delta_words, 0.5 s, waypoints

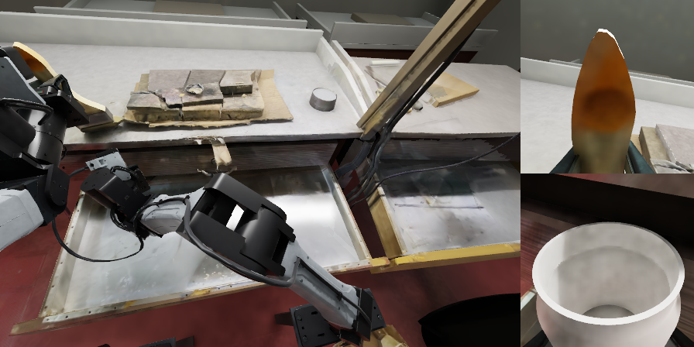R -339 496 326, -58 32 75, 79 2 61, 54. L -363 255 360, -30 -9 95, 95 -14 28, 25. Camera 629, 8 81 58, 100 -10 0

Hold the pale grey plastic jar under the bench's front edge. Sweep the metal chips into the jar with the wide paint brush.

R down 2 tipaway 0 close 40 L right 3 up 4 near 5 tipaway 0 close 25
